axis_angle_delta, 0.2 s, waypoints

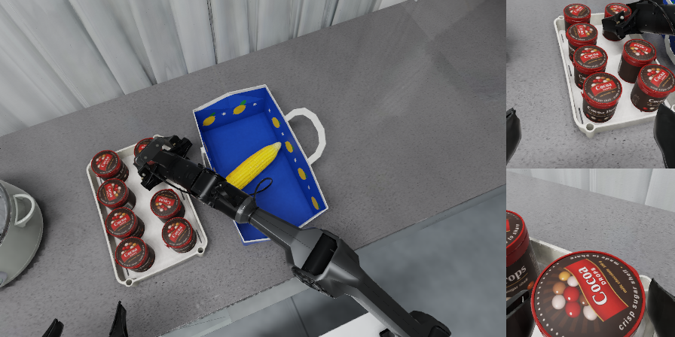R 607 79 58, 80 44 -42, 49 -87 2, 75. L 270 233 204, 83 -19 -53, -23 -97 -1, 91. Camera 162 -7 793, 39 -15 -91, -39 -92 -1

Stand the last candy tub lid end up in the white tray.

right position: -0.7 -0.6 1.4; rotation: 0.39 0.92 -0.01 1.0; gripper: 7.6
left position: 0.0 0.0 0.0; rotation: 0.85 -0.35 -0.39 0.1; gripper: 9.1
